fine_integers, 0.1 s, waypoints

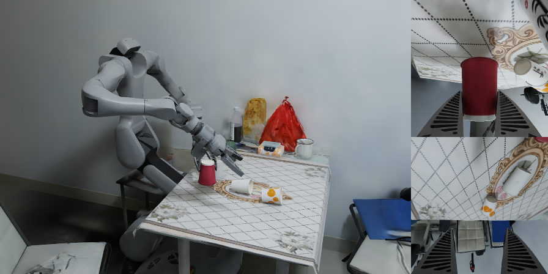R 635 -231 213, 68 31 -67, -29 95 14, 109. L 440 -98 113, 46 -75 -47, 85 53 -2, 72. Camera 1008 -1664 878, -33 88 -34, 94 35 0
63543,-23150,21273,-2775,23054,3174,10883,43976,-9812,11322,10157,18591,-6330,7204

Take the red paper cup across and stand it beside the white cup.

63592,-22705,20673,-2308,23280,2367,11064,43976,-9812,9822,10113,18598,-6333,6749
